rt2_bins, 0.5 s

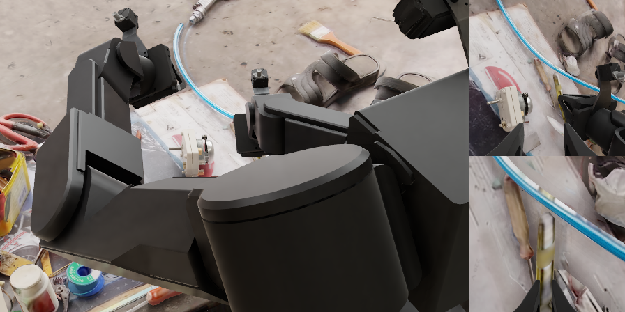R 589 -130 33, 48 -19 -86, -37 -93 0, 9. L 629 13 191, 30 -68 -67, -50 -71 51, 31. Camera -296 421 945, 65 -37 -67, -49 -87 0

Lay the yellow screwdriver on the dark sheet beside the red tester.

0 128 154 156 169 88 129 247 128 128 128 128 128 128 178
